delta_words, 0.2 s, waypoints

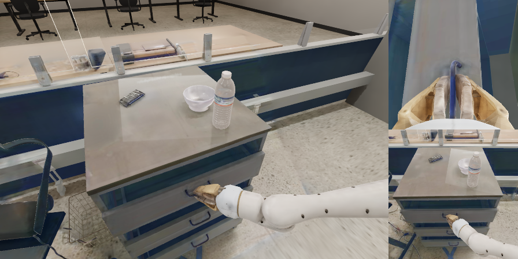R 13 593 357, -86 30 41, -16 -93 34, 6. Camera 432, 0 65 76, 100 0 0

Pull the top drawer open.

R tipaway 0 close 6
